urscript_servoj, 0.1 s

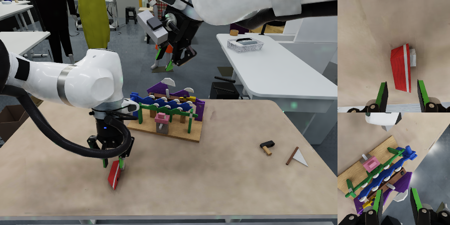R joints 67 -13 -24 -114 -5 131 -89, 462 1 339, 31 35 -88, 62 63 47, 44. L joints 7 -12 -41 -141 -17 117 -16, 308 164 59, -26 1 -96, -5 -100 0, 46. Camera -75 5 557, 79 -3 -61, -2 -100 2
servoj([1.1619, -0.2266, -0.4160, -1.9879, -0.0861, 2.2834, -1.5556]) # right
rq_move(128) # right
servoj([0.1276, -0.2142, -0.7162, -2.4600, -0.2957, 2.0353, -0.2860]) # left
rq_move(120) # left

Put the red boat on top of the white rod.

servoj([1.1763, -0.2733, -0.4090, -2.0361, -0.1048, 2.3497, -1.6129]) # right
rq_move(127) # right
servoj([0.1268, -0.2167, -0.7138, -2.4623, -0.2988, 2.0372, -0.2837]) # left
rq_move(121) # left
